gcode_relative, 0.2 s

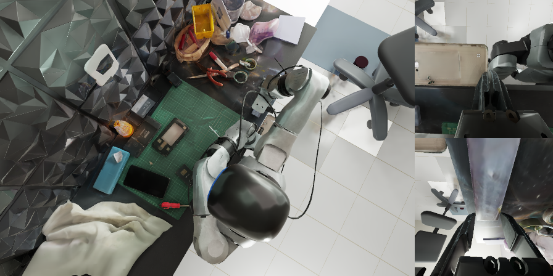R 83 -405 21, 0 -34 -94, 100 0 0, 41. L 18 -186 -2, -41 0 -91, -2 100 1, 1. Camera 96 21 921, 10 -16 -98, -86 -52 0

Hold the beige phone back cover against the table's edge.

T1 G91 G1 X0.4 Y0.4 Z-0.2 A0.0 B0.0 C0.0 S0.0
T2 G91 G1 X0.0 Y0.0 Z0.0 A0.0 B0.0 C0.0 S0.0
